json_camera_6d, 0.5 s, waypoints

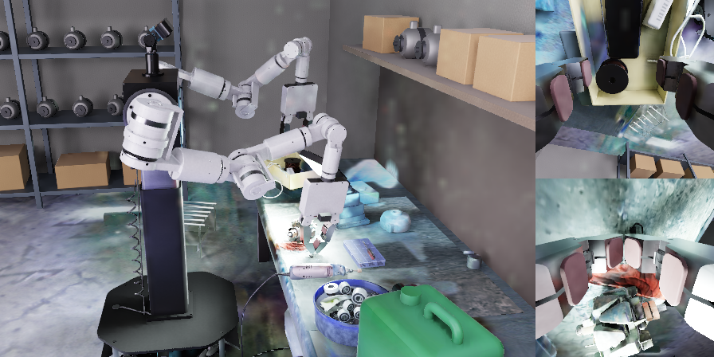R 161 258 1911, -14 90 41, -93 2 -37, 14. L 119 -149 2383, -6 89 46, -89 15 -42, 102. Camera 914, 0 -94 -34
{"right": {"position": [0.161, 0.258, 1.911], "rotation": [0.338, 0.431, -0.837, -0.930, 0.016, -0.367], "gripper": 0.014}, "left": {"position": [0.119, -0.149, 2.383], "rotation": [0.445, 0.436, -0.782, -0.893, 0.154, -0.423], "gripper": 0.102}}

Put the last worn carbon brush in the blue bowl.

{"right": {"position": [0.160, 0.261, 1.913], "rotation": [0.343, 0.432, -0.834, -0.927, 0.015, -0.374], "gripper": 0.015}, "left": {"position": [0.120, -0.149, 2.383], "rotation": [0.443, 0.440, -0.781, -0.894, 0.150, -0.423], "gripper": 0.102}}
